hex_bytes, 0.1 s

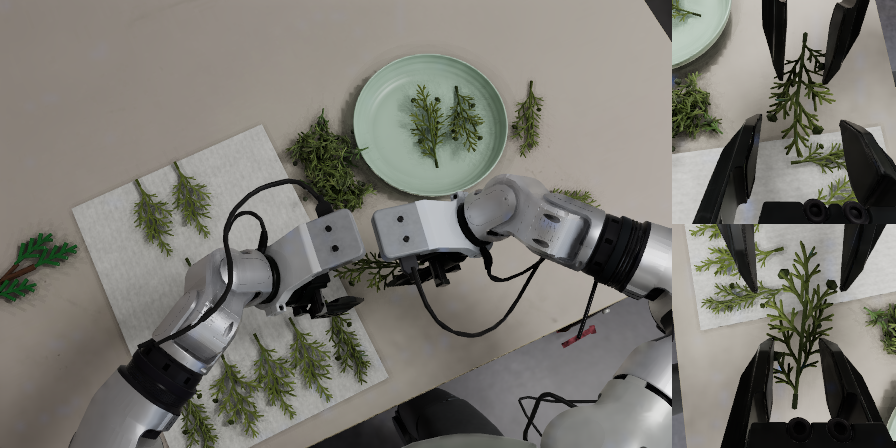R 60 834 205, -64 74 -18, -26 1 97, 29. L 15 825 194, 69 69 19, 26 0 -97, 52. Camera 926, 0 96 29, 100 0 0

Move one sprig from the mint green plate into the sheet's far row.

800800800800800800FFF8008018298008008005A0
